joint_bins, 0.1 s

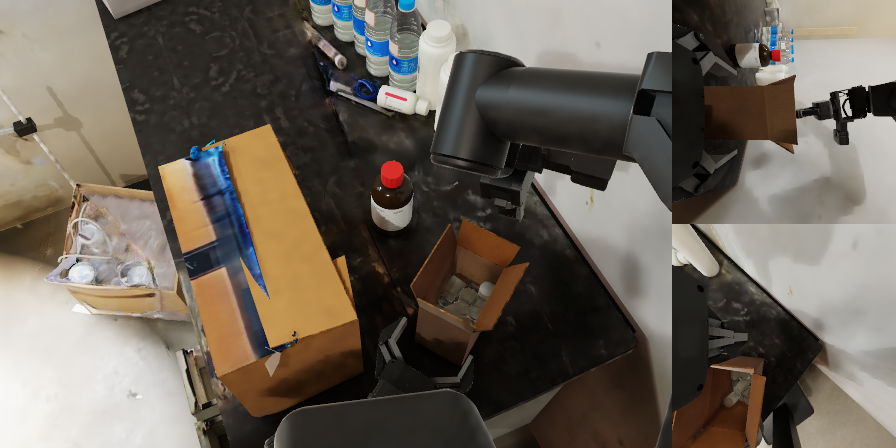R joints -129 -20 136 -89 91 -71 -32, 463 -234 201, -5 -20 -98, -86 50 -6, 0. L joints -12 28 -73 -109 14 -8 35, 325 -115 103, 79 -61 4, -61 -79 0, 102. Camera 11 3 997, 50 2 -87, -8 -99 -7

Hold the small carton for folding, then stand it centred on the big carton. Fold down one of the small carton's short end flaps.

129 129 128 128 130 128 125 0 126 125 129 131 129 129 127 248
